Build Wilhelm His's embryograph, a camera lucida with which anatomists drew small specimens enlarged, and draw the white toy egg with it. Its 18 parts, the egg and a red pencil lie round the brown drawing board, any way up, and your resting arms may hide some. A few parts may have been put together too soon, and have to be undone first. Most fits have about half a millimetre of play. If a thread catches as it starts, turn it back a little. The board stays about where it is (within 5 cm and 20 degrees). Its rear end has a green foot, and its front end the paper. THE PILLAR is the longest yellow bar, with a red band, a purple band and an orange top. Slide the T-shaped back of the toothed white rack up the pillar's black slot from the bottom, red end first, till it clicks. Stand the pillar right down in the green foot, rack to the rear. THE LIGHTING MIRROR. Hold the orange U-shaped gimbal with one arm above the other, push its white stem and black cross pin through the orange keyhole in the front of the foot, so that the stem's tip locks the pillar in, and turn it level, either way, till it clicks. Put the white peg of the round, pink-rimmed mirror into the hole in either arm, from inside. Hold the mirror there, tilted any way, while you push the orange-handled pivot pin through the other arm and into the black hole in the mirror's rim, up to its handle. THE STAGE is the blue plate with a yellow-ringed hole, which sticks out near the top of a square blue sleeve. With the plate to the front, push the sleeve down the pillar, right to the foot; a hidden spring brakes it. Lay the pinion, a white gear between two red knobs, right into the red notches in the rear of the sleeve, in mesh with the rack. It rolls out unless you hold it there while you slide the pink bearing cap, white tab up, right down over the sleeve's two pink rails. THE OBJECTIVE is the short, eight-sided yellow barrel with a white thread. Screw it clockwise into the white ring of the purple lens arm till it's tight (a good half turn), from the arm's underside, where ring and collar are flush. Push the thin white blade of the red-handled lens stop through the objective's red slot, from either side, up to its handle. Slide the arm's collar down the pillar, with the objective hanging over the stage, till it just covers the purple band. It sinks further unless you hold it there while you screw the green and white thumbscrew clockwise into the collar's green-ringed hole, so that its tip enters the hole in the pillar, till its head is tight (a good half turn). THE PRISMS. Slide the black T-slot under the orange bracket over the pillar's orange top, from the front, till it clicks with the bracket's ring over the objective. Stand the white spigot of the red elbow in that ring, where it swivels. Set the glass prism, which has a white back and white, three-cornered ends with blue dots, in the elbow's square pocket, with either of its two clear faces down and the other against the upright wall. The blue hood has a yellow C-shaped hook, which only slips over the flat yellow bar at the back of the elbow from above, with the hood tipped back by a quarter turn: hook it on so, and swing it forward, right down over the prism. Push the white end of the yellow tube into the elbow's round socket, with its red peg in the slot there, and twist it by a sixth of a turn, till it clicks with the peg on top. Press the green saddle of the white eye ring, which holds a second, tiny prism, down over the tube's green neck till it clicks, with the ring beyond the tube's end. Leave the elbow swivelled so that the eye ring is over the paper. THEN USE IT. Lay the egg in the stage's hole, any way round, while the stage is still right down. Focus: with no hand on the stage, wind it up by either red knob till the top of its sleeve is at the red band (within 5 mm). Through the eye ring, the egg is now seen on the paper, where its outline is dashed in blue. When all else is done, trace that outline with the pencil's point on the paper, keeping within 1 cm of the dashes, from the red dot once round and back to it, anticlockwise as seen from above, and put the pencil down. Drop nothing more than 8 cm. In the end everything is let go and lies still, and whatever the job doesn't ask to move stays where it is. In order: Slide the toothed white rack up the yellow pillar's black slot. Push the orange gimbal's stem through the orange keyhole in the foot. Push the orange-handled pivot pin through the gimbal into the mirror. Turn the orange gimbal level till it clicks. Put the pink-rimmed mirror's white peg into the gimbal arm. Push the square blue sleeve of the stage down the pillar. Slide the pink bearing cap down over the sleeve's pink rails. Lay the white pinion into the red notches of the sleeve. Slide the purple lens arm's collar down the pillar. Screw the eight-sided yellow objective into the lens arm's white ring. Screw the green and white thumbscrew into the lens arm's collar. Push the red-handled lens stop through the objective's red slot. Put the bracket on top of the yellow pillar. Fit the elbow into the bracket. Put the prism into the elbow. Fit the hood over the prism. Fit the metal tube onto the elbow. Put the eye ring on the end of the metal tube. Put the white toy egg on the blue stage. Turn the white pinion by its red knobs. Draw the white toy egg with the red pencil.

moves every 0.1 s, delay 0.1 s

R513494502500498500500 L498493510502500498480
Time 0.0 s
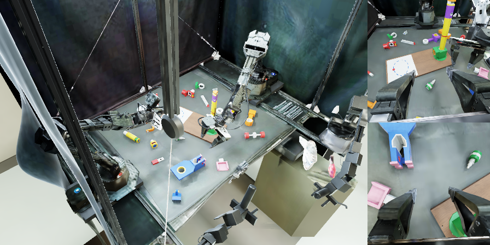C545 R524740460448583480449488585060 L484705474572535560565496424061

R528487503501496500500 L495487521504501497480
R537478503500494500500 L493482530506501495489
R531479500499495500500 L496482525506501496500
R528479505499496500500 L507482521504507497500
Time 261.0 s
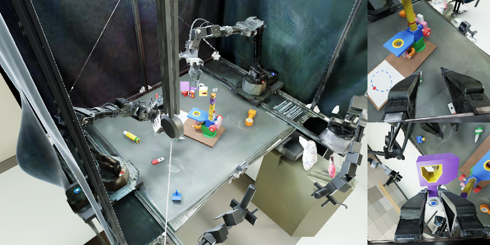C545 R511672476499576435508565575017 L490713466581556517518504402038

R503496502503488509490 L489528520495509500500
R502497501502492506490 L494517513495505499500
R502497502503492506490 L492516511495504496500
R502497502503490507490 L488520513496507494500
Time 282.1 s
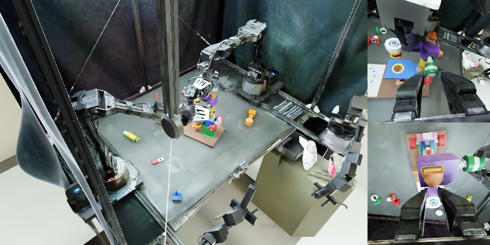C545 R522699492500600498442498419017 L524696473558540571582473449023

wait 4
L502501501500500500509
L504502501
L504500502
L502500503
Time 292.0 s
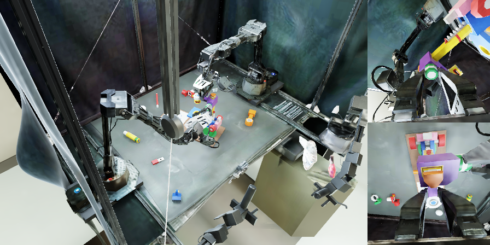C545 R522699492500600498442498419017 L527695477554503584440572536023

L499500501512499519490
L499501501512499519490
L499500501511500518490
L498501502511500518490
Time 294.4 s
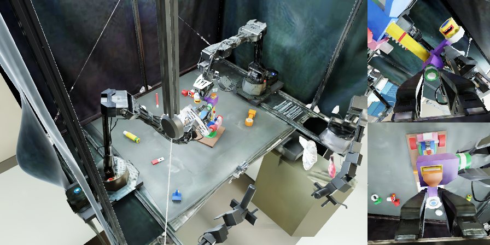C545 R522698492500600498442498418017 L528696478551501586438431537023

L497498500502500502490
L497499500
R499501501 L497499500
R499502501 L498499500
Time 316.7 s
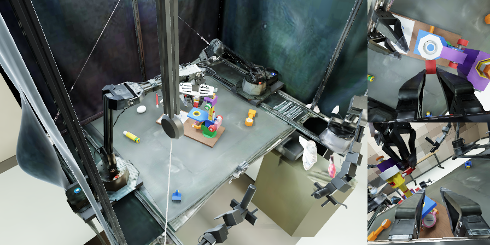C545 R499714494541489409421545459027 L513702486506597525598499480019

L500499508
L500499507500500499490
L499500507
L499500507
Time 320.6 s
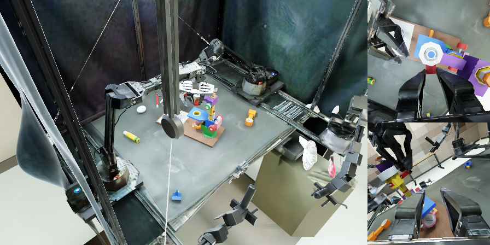C545 R499714494541489409421545459027 L514702489507597525598499480019

hold
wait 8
L499499502500500500514
L499499504500500500510
L499499503500500500507
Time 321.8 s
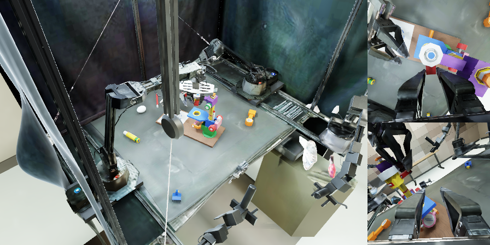C545 R499714494541489409421545459027 L513702490507597525598498480024

L502500494
L501493491
L501485488499501501500
L501479487
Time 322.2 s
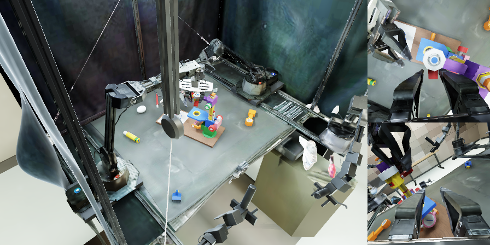C545 R499714494541489409421545459027 L512701492506596526598499481028

L505476485
L508482484499503499500
L507490484499504499500
L507495484499504499500
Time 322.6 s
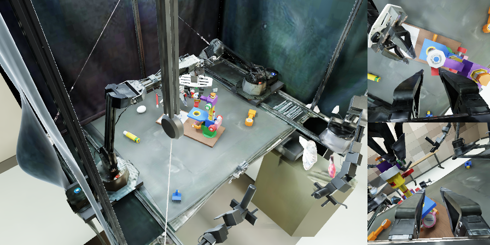C545 R499714494541489409421545459027 L511696492505596526599500483028

L508495483499504499500
L508495483499504499500
L508496483499504499500
L507498484499503499500
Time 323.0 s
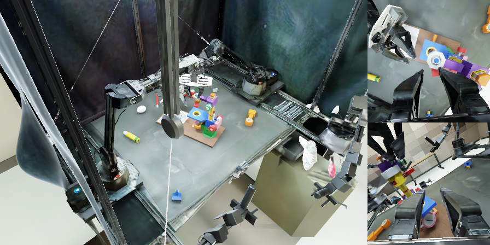C545 R499714494541489409421545459027 L511695492506596527598499483028

L506500488
L503502492
L500502497
L499502498
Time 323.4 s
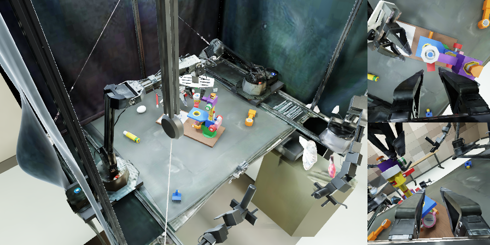C545 R499714494541489409421545459027 L513694489507596526598498480028

hold
hold
hold
hold
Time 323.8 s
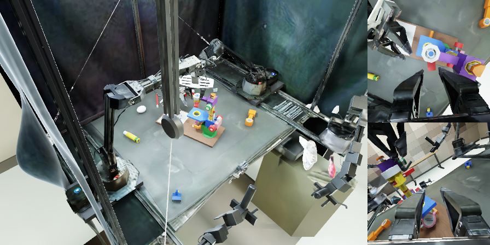C545 R499714494541489409421545459027 L513694488507596526598499480028

hold
L502491495501500500471
L503482489501501500471
L505489486508498501485
L505499487514495501500
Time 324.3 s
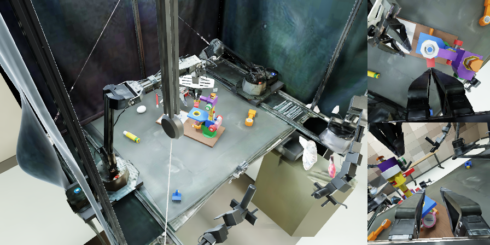C545 R499714494541489409421545459027 L513692486506596527598500481000

L502509486518495501500
L499513486519496501500
L498512487520498500500
L497512487520500499500
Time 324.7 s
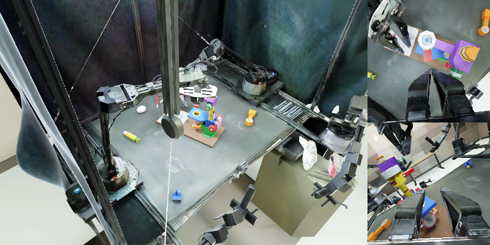C545 R499714494541489409421545459027 L514694480504589546599502488000

L498511488519502497500
L498511489519503496500
L498507494513503498500
L498508501507503500500
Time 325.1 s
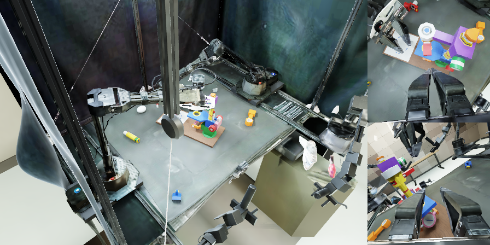C545 R499714494541489409421545459027 L513698475509576564599499488000

L498510508504501501500
L497511509503500501500
L496512510503499502500
L495512511503499502500
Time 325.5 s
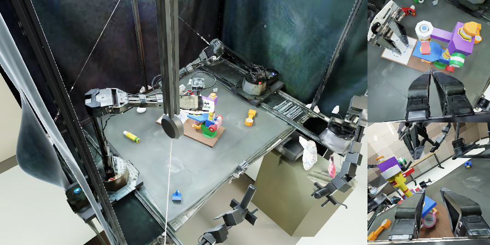C545 R499714494541489409421545459027 L513700475512573568599498485000

L496512510503499502500
L496513511503499502500
L496511509502499502500
L496510507501499503500
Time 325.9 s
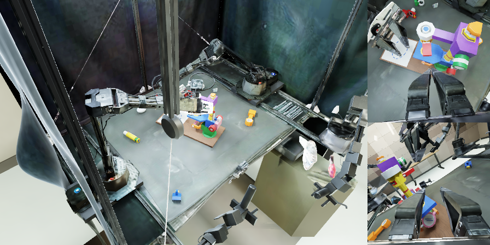C545 R499714494541489409421545459027 L513701476513570570599497485000

L497508507501499503500
L497508506500499503500
L497508506500499503500
L497508506500499503500
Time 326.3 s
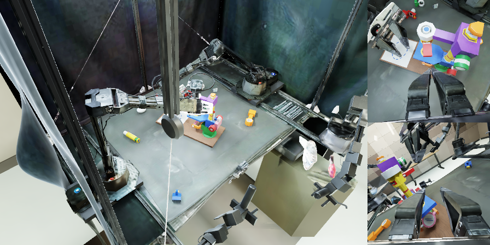C545 R499714494541489409421545459027 L513702477513570570599497485000

L498506504
L499503502
hold
hold
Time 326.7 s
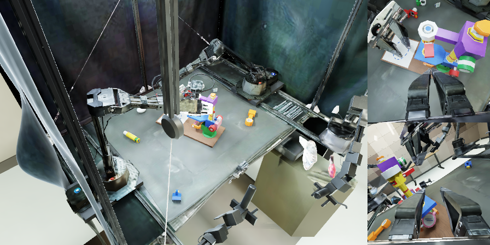C545 R499714494541489409421545459027 L512704478511570570599499486000

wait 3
L500500506
L500499511
L501499513
L503497512
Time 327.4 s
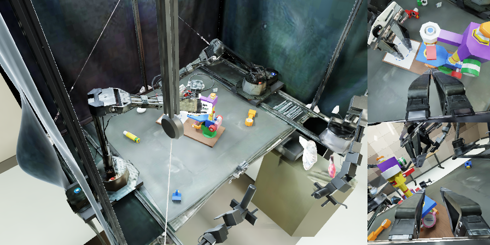C545 R499714494541489409421545459027 L511705480509571570599501486000

L505495507
L506494505
L506494504
L506494505
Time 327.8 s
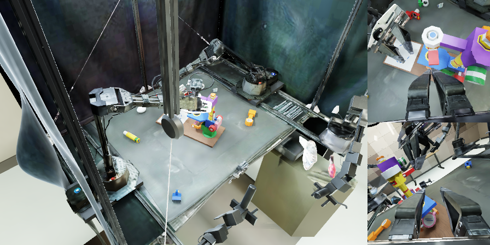C545 R499714494541489409421545459027 L511705483509571570599501486000

L505494505
L505494505
L505494504
L506494504
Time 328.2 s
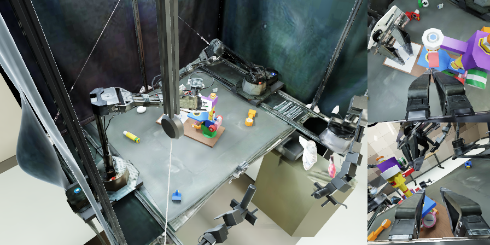C545 R499714494541489409421545459027 L511705484509571570599501486000

L506494503
L505494503
L505494501
L505494500
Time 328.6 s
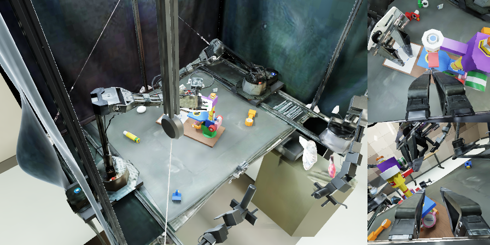C545 R499714494541489409421545459027 L512705485509571570599501486000

L505494497
L505493493
L504495490
L503495488
L503495486501502498500
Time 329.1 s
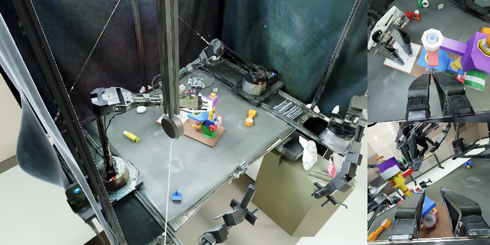C545 R499714494541489409421545459027 L512705484509571570599501486000

L501495486
L500496488
L500496489
L499497489
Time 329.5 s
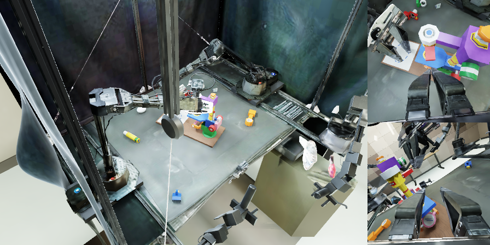C545 R499714494541489409421545459027 L513704481510570570599500485000

L498498488
L498498487
L498497490
L499497493
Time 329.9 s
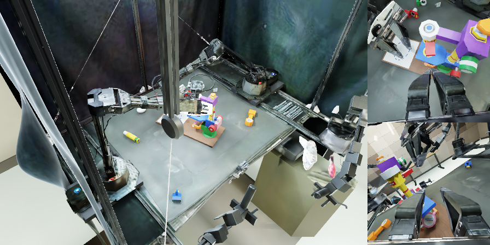C545 R499714494541489409421545459027 L512704478510570570599500485000

L500497495
L500498495
L500498495
L500498496
hold
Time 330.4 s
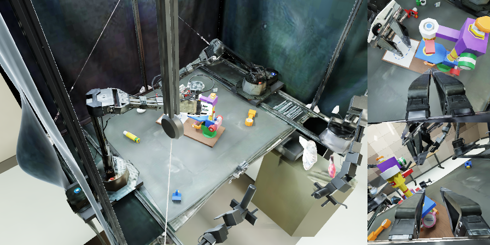C545 R499714494541489409421545459027 L512704477511570571599500485000

hold
hold
hold
R502494509508502502512 L502492489505502505500
R504489518516504505512 L505482478511504509500
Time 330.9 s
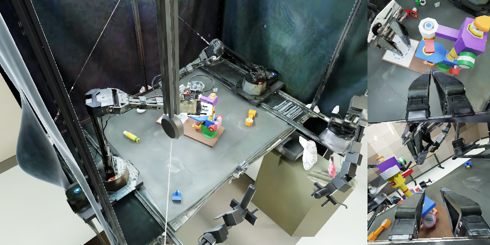C545 R499714494541490409421546459029 L511703476511569571599501485000

R506484524520506507507 L509476476516507510500
R508486527522507506500 L514474481518507508500
R513491525523507505500 L514473486519506506500
R517493523523507505500 L515473488519506506500
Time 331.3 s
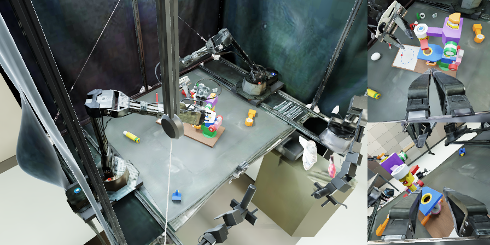C545 R502710502536515408416548475038 L514696469509557582596515478000

R522496521522506505500 L517471487519506504500
R525499520522505504500 L517471487520506503500
R528502518522504503500 L513480492513504501500
R531504517522503502500 L508490497506501500500
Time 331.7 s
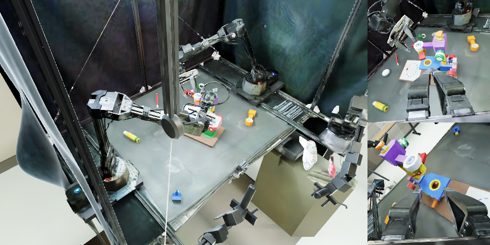C545 R510708508528542414412547494038 L518687464514538592593526475000

R534506514522503502500 L504497501
R537509512522503502500 L503498502
R539511509522502502500 L502498502
R540513508522502502500 L503499502
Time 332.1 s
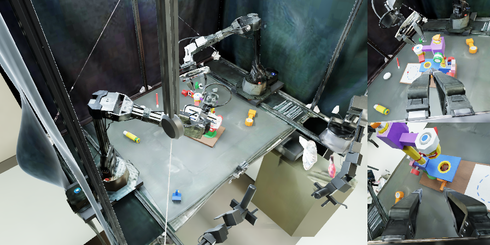C545 R522709514523565427411544510038 L519686463514535593593527475000

R527510504514501501500 L502499502
R527512502513501501500
R532515503516501500500
R529513500514500500500
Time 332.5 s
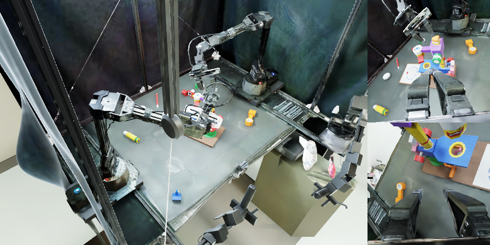C545 R533711516520579442410538521038 L520686463514535593593526476000

R531513498513499501500
R533516498514500501500
R535516497514500501500
R537517495514499500500
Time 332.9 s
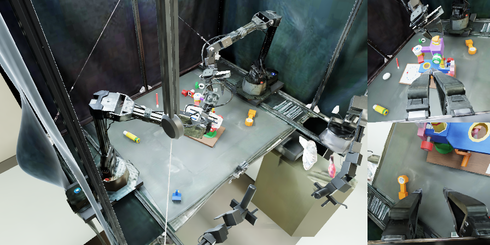C545 R545714516518588456409533527038 L520685463514534593593526476000

R538517495513499501500
R539518493513499501500
R528514495510499501500
R528515495509498501500
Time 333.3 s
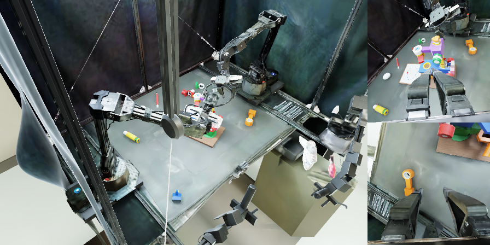C545 R558718514516594469409526531038 L520685463514534593593526476000

R532516496509499501500
R538517494510498502500
R528515496508498501500
R527515498507498503500
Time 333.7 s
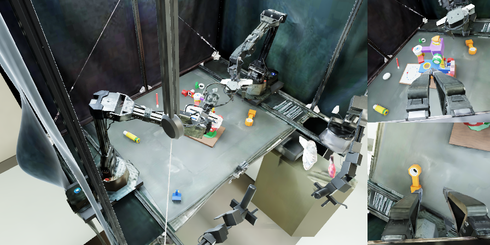C545 R570721512514597479408521533038 L520685463514534593593526476000

R531516500508500505500
R538517500508498506500
R527514500506497504500
R523514503504500506500
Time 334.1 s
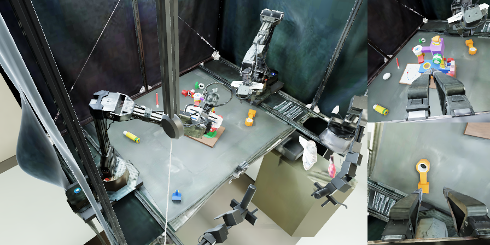C545 R581724512508599486407513533038 L520685463514534593593526476000

R521516506503503507500
R524515505502501508500
R515519504503500505500
R506521503503500503500
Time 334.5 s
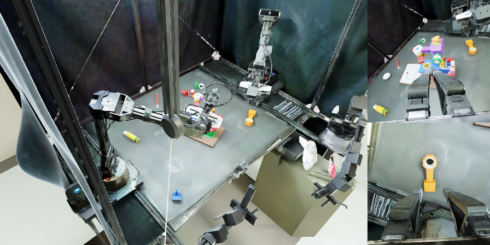C545 R589727513500599487407505536038 L520685463514534593593526476000

R501520502503501502500
R501519502503501501500
R502518502503500501500
R501517502503500501500
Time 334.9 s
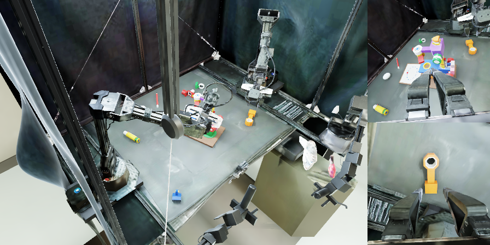C545 R590732514497599487407502538038 L520685463514534593593526476000

R501516502503500501500
R501516503504500500500
R501514502503500500500
R501511502503500500500
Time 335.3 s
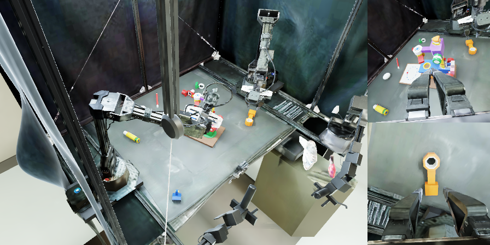C545 R590735514497599488408502538038 L520685463514534593593526476000

R500509501
R500508501
R500508501
R500507502
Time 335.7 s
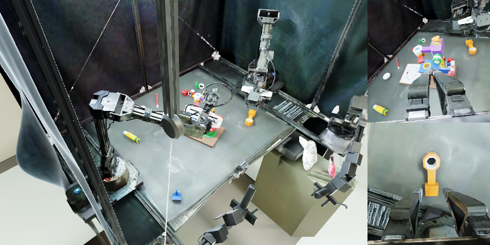C545 R590736514497599488408502538038 L520685463514534593593526476000

R500507502
R500505501
R501503500
R500502501
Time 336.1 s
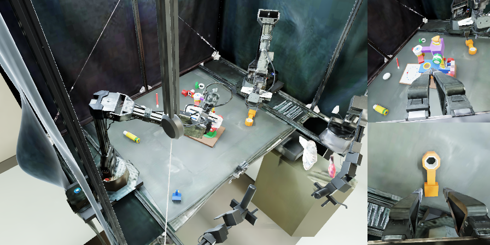C545 R590737514497599490408501538038 L520685463514534593593526476000

hold
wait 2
R499510497499501500500
R498518495
R497515495
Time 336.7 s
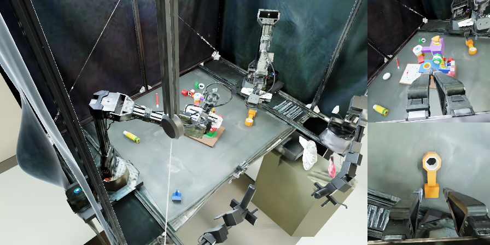C545 R590739514497599490408501538038 L520685463514534593593526476000

R498511498
R499510500
R498510500
R498511499
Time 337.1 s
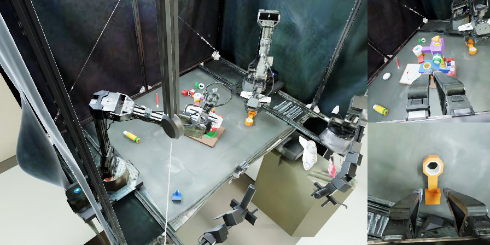C545 R590744513497599489407501538038 L520685463514534593593526476000

R498510499
R498509500
R498507500
R498507501
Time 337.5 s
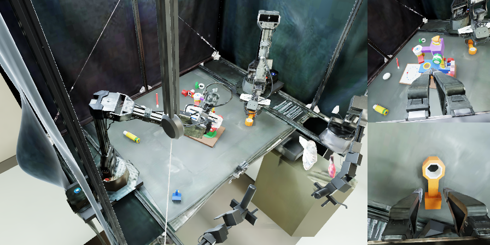C545 R590747513497599489407501538038 L520685463514534593593526476000

R499507501501501500500
R499507502
R499504501
hold
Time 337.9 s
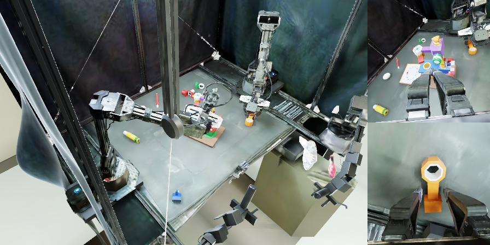C545 R590750513497600491408501538038 L520685463514534593593526476000

hold
hold
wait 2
R499499500500501501462
R499500500500501500462
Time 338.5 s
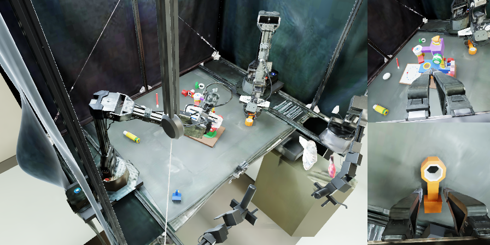C545 R590750513497600491408500539031 L520685463514534593593526476000

R500500500500500500476
R500500500500500500482
R500500500500499500482
R500500500500499500482
hold
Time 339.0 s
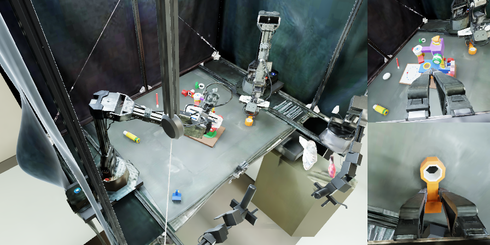C545 R589750513496600491408500539019 L520685463514534593593526476000

hold
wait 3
R500487504502501500490
R500475508503501499490
R492463503502507499490
